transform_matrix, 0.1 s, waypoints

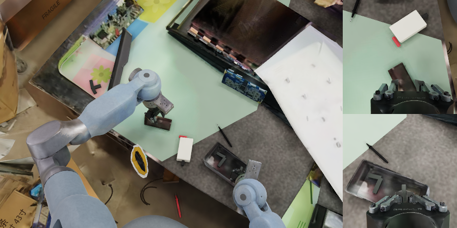R 451 -12 379, 40 13 -91, 30 -95 -1, 9. L 449 362 381, 1 -12 -99, -98 17 -3, 37. Camera 100 73 1669, 29 19 -94, 56 -83 0
right matrix: 0.867 0.297 0.400 0.451 0.267 -0.955 0.130 -0.012 0.421 -0.006 -0.907 0.379; gripper: 0.009
left matrix: -0.172 -0.985 0.009 0.449 -0.978 0.170 -0.122 0.362 0.119 -0.030 -0.992 0.381; gripper: 0.037

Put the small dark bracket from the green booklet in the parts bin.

right matrix: 0.744 0.565 0.356 0.453 0.512 -0.825 0.239 0.089 0.429 0.004 -0.903 0.375; gripper: 0.000
left matrix: -0.217 -0.976 0.020 0.434 -0.974 0.215 -0.069 0.485 0.064 -0.034 -0.997 0.381; gripper: 0.038
